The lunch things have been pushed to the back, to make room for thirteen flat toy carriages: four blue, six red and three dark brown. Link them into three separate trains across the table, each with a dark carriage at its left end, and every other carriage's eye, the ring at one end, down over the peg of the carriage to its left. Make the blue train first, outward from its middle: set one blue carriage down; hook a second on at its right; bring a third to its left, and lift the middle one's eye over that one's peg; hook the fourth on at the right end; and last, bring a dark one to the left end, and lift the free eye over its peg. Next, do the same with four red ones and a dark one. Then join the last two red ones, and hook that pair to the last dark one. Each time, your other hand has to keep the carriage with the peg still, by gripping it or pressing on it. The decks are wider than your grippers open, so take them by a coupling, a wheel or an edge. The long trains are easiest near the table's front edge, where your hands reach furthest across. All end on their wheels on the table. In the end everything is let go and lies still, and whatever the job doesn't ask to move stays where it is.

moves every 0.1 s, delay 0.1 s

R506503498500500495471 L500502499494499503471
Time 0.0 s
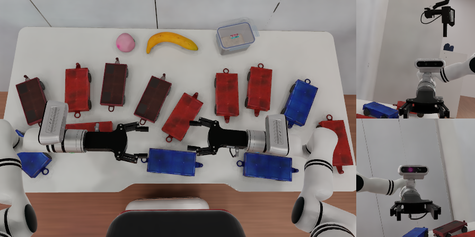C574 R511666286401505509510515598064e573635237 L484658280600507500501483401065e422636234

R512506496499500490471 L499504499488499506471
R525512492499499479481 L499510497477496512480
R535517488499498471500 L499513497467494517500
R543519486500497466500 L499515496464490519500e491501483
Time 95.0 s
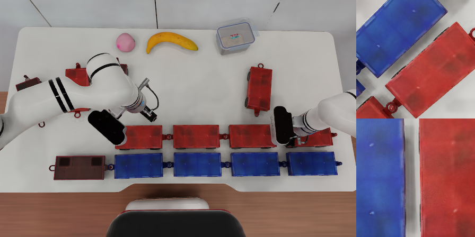C574 R591707294500600500498500600021e605599250 L475687309510599509416503554035e424596274

R527499500 L438496524498465503500
R526499501 L440497524498466503500e483501494
R527499501 L455498517499475503500e490502496
R527499501 L469499510499483502500
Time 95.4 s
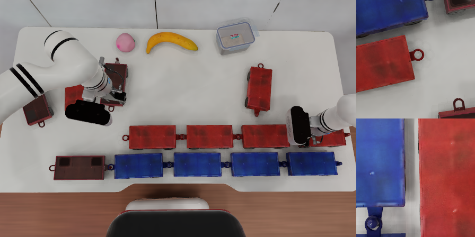C574 R602707294500600500498500600021e606599248 L453685318502600509401500512035e417594272

R523499500 L486499504499492501500
R520500500 L493499502
R511500500
R505499500
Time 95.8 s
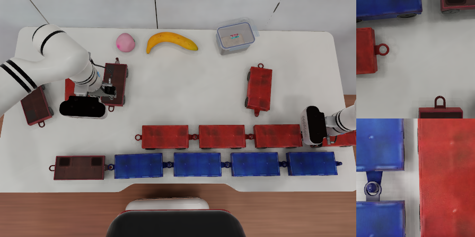C574 R611707294501600500499500600021e606599248 L450685319500600509400500505035e416594272

R499499501500500501515
R500499501500500500515
R498499501500500500513
R498499501
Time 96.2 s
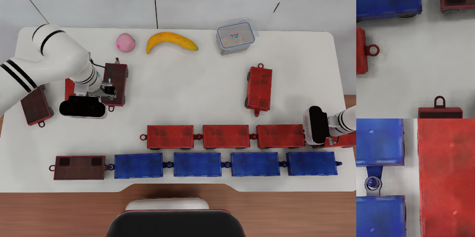C574 R611707294501600500499500600034e606599248 L450685319500600509400500505035e416594272

R498500501
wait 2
R499496501
R500492500
R501478501
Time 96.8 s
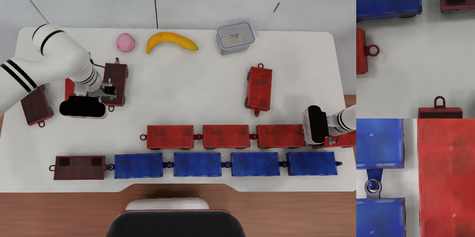C574 R611706294501600500499500600034e607598247 L450685319500600509400500505035e416594272

R500466500
R507463501e510482492
R513466500e508486493
R516478498
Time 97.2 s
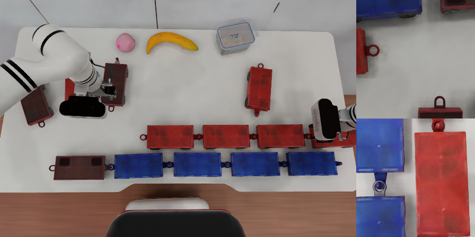C574 R612692295500600500499500600034e610592246 L450685319500600509400500505035e416594272

R514487498
R508495499
R503498500
hold
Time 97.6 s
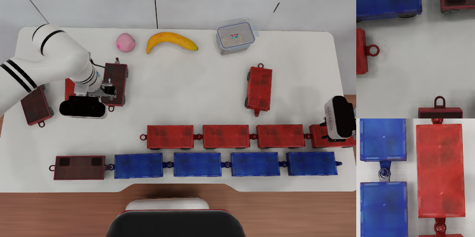C574 R616689294501600500499500600034e611590245 L450685319500600509400500505035e416595272

hold
R489499500 L500507496
R478499499500500502500 L500513491
R456499498501498503500 L499525486
R442499497501499503500 L498533484
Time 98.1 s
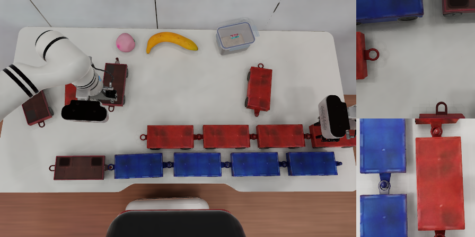C574 R606689294499600501500499600034e611590245 L450690316500600509400500505035e416597271

R431498499501498504500 L499536489
R431498499502498504500 L500535496
R427499499502498505500e491515511 L501529502
R428500498501498505500e486520515 L501523502
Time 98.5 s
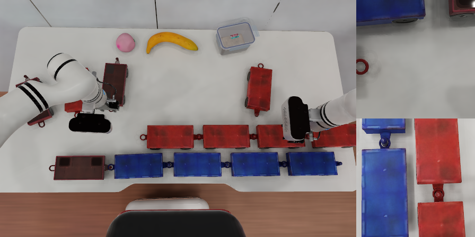C574 R578688293493600503500497600034e608592248 L449704313500600508400500505035e417604268

R427500498501498505500 L502514503
R426499499502498505500 L501508503
R426499498502497505500 L501503502500501499465
R425500498502497504500 L501501501500500499465
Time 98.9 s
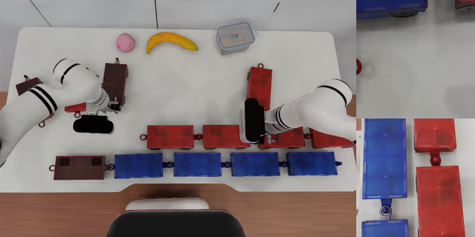C574 R549688293486599504500496600034e600599255 L449708314500600508400500505023e420606268

R425500498501498504500 L501500501500500499477
R424500497502497505500e457525522 L500500501501500500482
R425501497502498505500e453526518 L500500500501500500482
R425502496501499505500 L499500501500500500482
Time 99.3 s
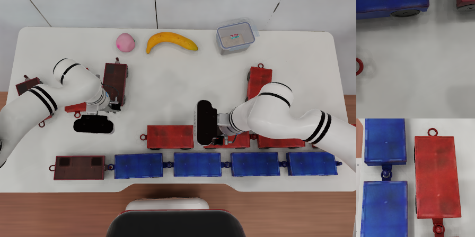C574 R520688292481598507500493600034e584606265 L450708314501600508400501506019e420606268

R426501497501498505500 L497500501
R428501496501498505500
R445501496501499504500 L502500499
R462500496
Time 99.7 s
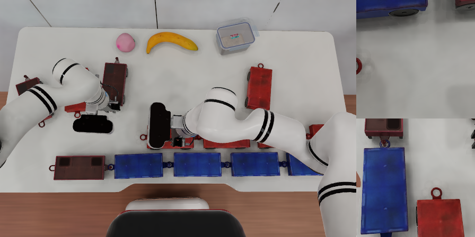C574 R494688291474596508500492600034e567611270 L449708315501600508400500505019e420606268

R483501499
R493500500e494504498
Re499504497
hold
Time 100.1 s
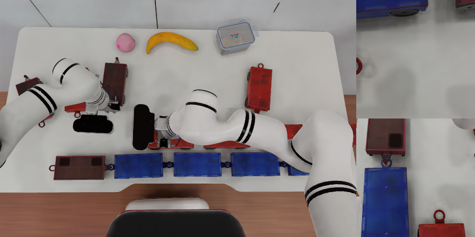C574 R489688291474596508499492600034e561612270 L449708314501600508400500505019e420606268

hold
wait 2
L499492499500502500490
L497485497500503500490
L485471489501513500490
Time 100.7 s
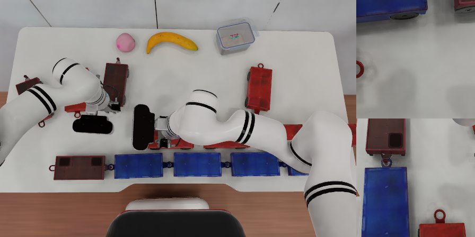C574 R489689290474596508499492600034e561613270 L450705314501600508400501508019e416604267

L474461481501523500490
L460465474500533501490
L455472472501539501490
L456485472500541501490
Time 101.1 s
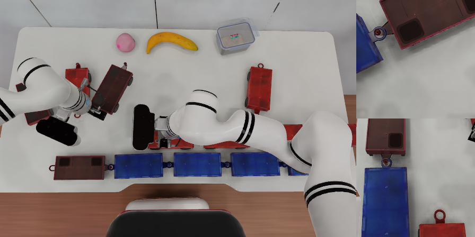C574 R489688291474596508499492600034e561613270 L439692303505600507416501554019e401596261

L459494476500543501490
L467505479500543500490
L472513481500543500490e485504480
R493504500 L483525485500537500490e495515487
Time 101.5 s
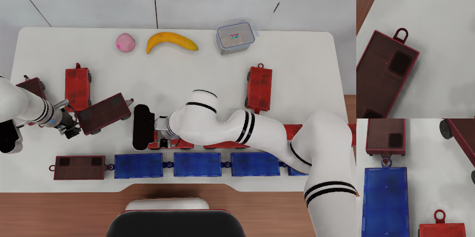C574 R489688291474596508499492600034e560613270 L426693294508600503469500595019e391593253

R485507500 L492535488500531500490
R472515500 L503533492500518499490
R464521500 L507526497500506500490
R470527499 L506516499
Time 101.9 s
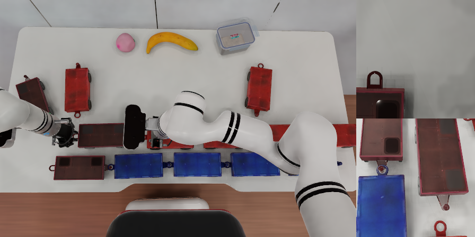C574 R481695292475596508500492600034e553614269 L424705291508600500497500600019e392599251

R478529499e477502497 L504509500
R489528501e485500498 L501503501
R491521501
R496514500
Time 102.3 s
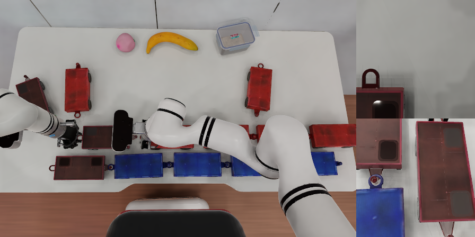C574 R476706292474596508500492600034e546615268 L425707291508600500498500600019e393601251

R497508499
R499503500500499501466
R499501499500499501466e501492506
R499500500500500500478e500491506
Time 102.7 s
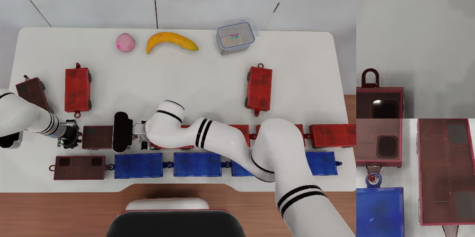C574 R475708292473596508499492600021e544616267 L425707291508600500498500600019e393601251

R500499501500500500480
R500499501500500500480
R500499500500500500480
hold
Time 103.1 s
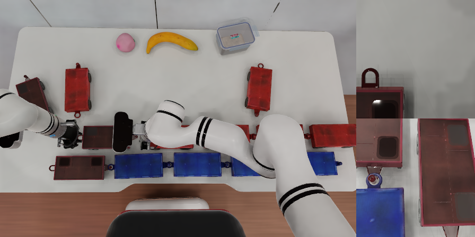C574 R475708292474596507499492600021e544614268 L425707291508600500498500600019e393601251

hold
R500496500
R500492500
R499489500
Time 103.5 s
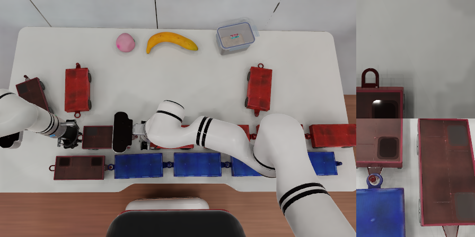C574 R475706292474596507499492600021e544613269 L425707291508600500498500600019e393601251

R497487501
R491491501e492488506
R486497501e486489504
R487500501
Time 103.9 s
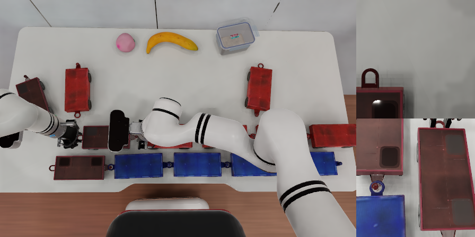C574 R472703292474596508499492600021e543611270 L425707291508600500498500600019e393601251

R491501499
R496506499
R498510500
R499510499
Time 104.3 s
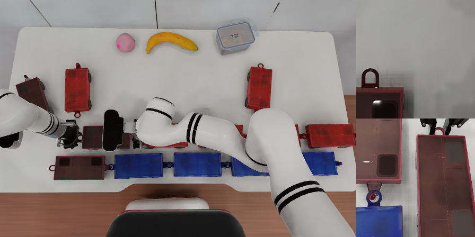C574 R470705292474596508499492600021e539610270 L425707291508600500498500600019e393601251

R500508498e497496501
R500504499e498495503
hold
hold
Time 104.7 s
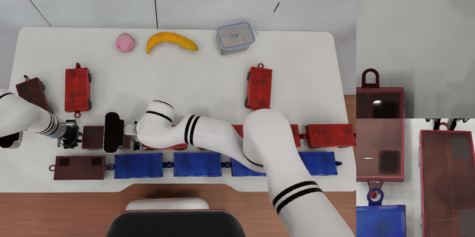C574 R470707291474596507499492600021e539610270 L425707291508600500498500600019e393601251

hold
hold
R500500501500500500515
R500500500500500500515
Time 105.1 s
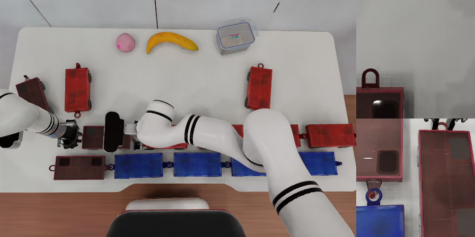C574 R470707292474596507499492600021e539609270 L425707291508600500498500600019e393601251

R499500500500500500513
hold
hold
hold
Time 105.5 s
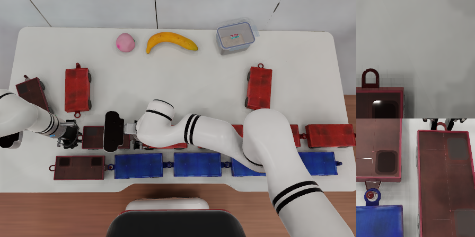C574 R470707292474596508499492600034e539609270 L425707291508600500498500600019e393601251

hold
R502493499 L500500500500500500518
R504485498 L500500500500500500518
R510473499 L499492500500500500515
R514464500 L499485500
R525469505499508499500 L497472501
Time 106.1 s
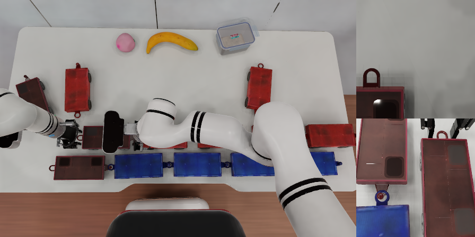C574 R472697290473596507499493600034e545606273 L425705291508600500498500600035e392599251

R536479508496515498500 L497462501
R554488511493524496500 L497467507501490502500
R565491512492531495500 L497477510501480503500
R572493514492533494500 L501484515502469504500
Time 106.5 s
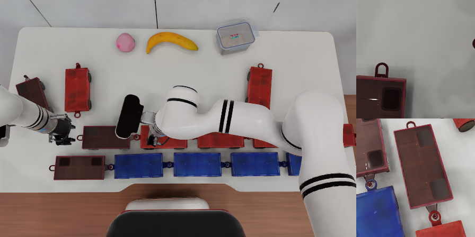C574 R491690293479598506531501595034e558601276 L424692293506600502482499598035e390593252

R571493513492534494500 L501487520503459506500
R572494513493535494500 L504490522504457505500
R572495512494534494500 L506491522505457504500e515510513
R573496512495535493500e536500487 L504493522507457504500e516513512
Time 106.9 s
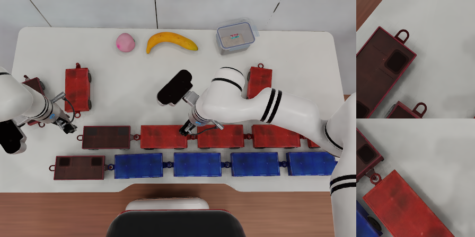C574 R518688298489599503573505568034e574599274 L424688301495600508426491566035e394593257

R572497511496535493500e532501485 L505495520508457503500
R572499510497535493500 L505496519508459502500
R573499511497536493500 L505496520509460502500
R571499511498535493500 L505498514507471501500
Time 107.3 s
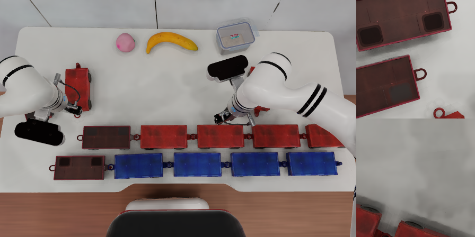C574 R546687303500600501597500524034e585598269 L424686310484598514402483506035e400596261

R569499510499533492500 L505499509505483500500
R551500506499524494500 L501500504502492500500
R534500504500516496500e507503494 L502500501
R515500502500508499500e503505496
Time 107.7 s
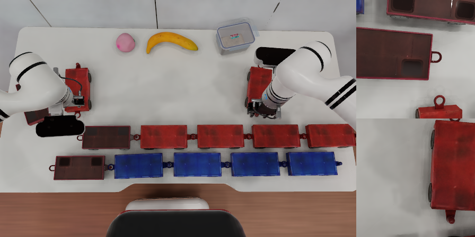C574 R567686307508600499599492488034e591596266 L425685312482597516402483490035e403598263

R507501499
hold
hold
hold
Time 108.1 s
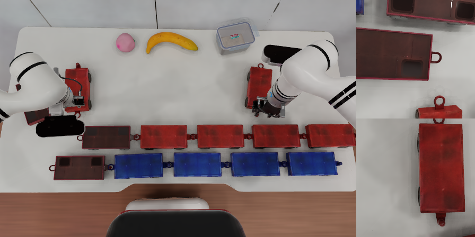C574 R568686307508600499599492485034e591597265 L426685312482597516402483490035e403598263

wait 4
R501506503 L499506496
R502512507 L498513492
R503523512 L496526487
R503531515 L495535485
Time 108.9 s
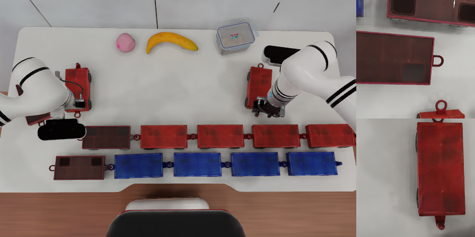C574 R570691309508600499599492485034e589599266 L425690310482597516402483491035e403601261

R503534509 L494538490
R501533504 L493536497
R500528501 L495528503
R500523499 L497523503
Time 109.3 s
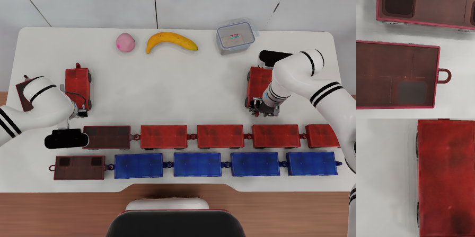C574 R571704312508600499599492485034e584605267 L423704308482597516402483490035e404607259

R500514500 L498514503
R500509499 L499509502
R500504501501500499466 L499504501500501500465
R500501500500500499466 L500502500500501500465
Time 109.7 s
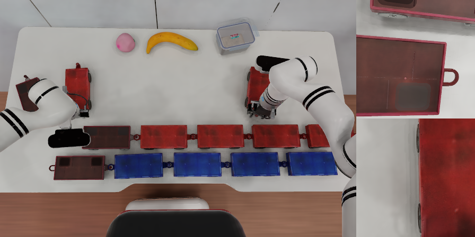C574 R571708311508600499598492485023e582607267 L422707310482597516402483491023e406609258

R500500501500499500478 L499501499500500500477
R500500501500500500488 L498501499500500501480
R500500500500500500488 L498501499500500501480
R499500500500500500488 L499501499500500500480
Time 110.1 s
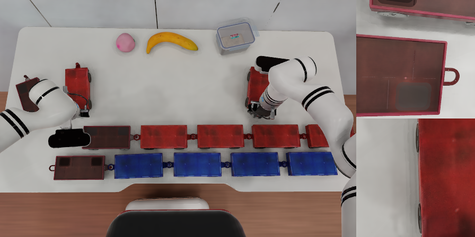C574 R572708311508600499598492485013e581607267 L422708310482597516402483491021e406609258

hold
hold
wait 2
R501493500500498500490 L500494499500501500490
R502487500500496500490 L501488499500502500490
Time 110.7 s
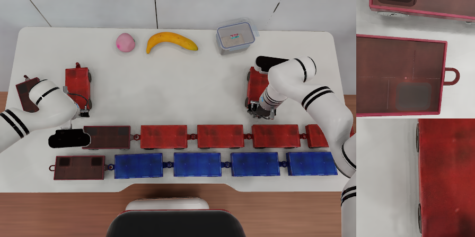C574 R571707311508600499599492487013e583606266 L423707309482597516402483492021e405609258

R511483498500483500490 L509483501500513500490
R518482496500471500490 L517480503501523500490
R526485497500463499490 L527485504501533500490
R529489498501458499490 L531490505501540500490
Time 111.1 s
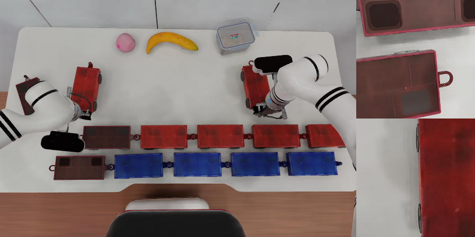C574 R576701311508600502596492527013e590603264 L429702308487597520404483523021e402605259

R526491502501457500490 L536493507502542499490
R525491504500457499490 L537494510502541499490
R521490508501457500490 L539495512501541499490
R519490509501457500490e509496493 L542496514501541499490
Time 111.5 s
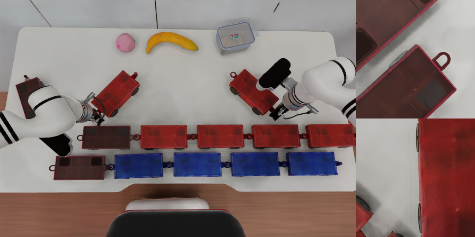C574 R584697312505600507557492581013e596599260 L443700310502597523436483575021e403602261

R516491511501459500490e504498496 L545496516501541499490
R513492510500460499490 L550497515501541498490
R508494508500471500490 L557497513501533498490e533505516
R504494509501482500490 L561498508501525498490
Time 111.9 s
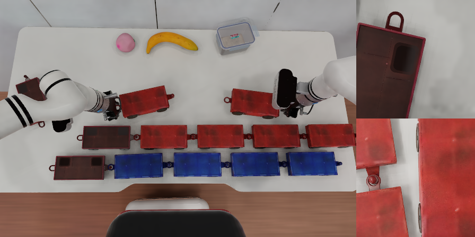C574 R589694316501600509504491600013e598597259 L460700316514597519486483598021e413601267

R501497505500492500490 L569499501500515498490
R501498503 L569500498500506499490
L565504496500503499490
L556508495
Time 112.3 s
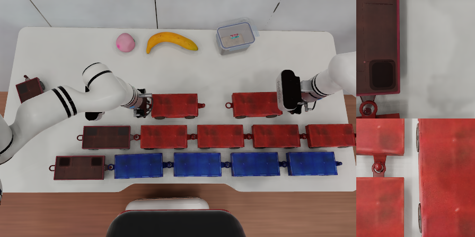C574 R590694317501600509497491600013e597597260 L485701316518597517499483599021e429604272

L536512497
L523515498
L508512501
L506506500
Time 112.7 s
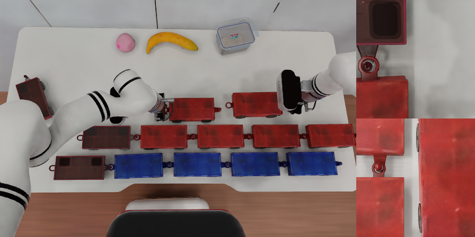C574 R590694317501600509497491600013e597597260 L494707315518597516499484599021e440607272

L503501501
L502499501
hold
L501499501
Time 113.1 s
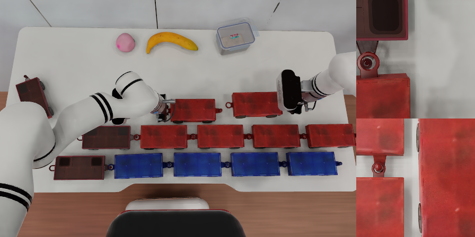C574 R590694317501600509497491600013e598597260 L495707315518597517499483599021e441607271

L501499502
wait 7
R497504499501500500490
R494508499
R492517498502501500490
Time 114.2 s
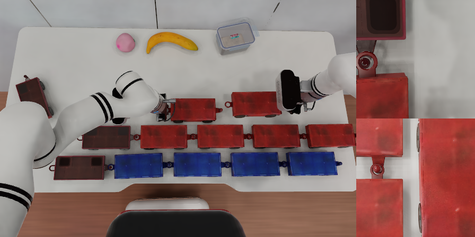C574 R589695317500600510497490600013e597598260 L495707315518597517499483599021e442607271

R491523498
R493524496501500501490
R497522498
R501518498
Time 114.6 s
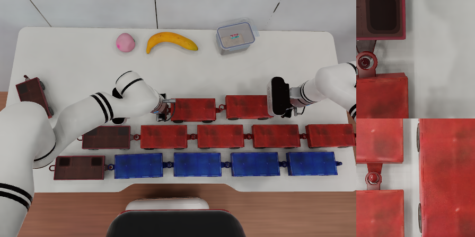C574 R586703317500599512499488599013e596602259 L495707315518597517499483599021e442607271

R500515499
R499511500
R500508499
R499503500
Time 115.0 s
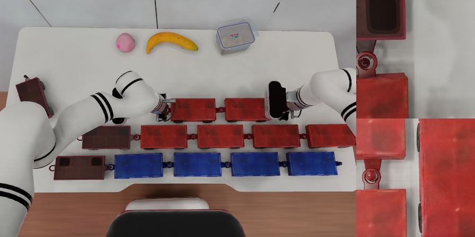C574 R586708316500599512499488599013e594605259 L495707315518597517499483599021e442607271

hold
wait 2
R501501500500500499524
R500501500500500499524
R499500500500500500519
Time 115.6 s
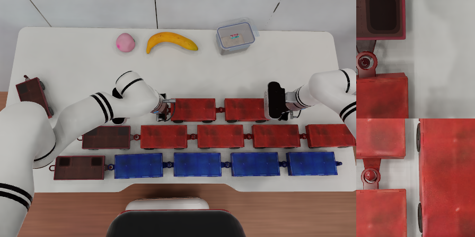C574 R587708316500599511499489599032e594605259 L495707315518597517499483599021e442607271

hold
hold
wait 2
R501493499 L500500500500500500515
R501486498 L500500499500500500515
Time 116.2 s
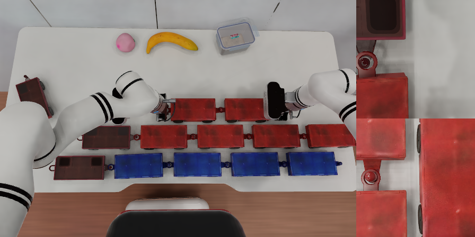C574 R586707316500599512499488599035e595604259 L495707315518597517499483599022e441607271

R502473496 L499492498500500500513
R502464495 L497484497
R508464496 L489472497
R514470496 L486463496
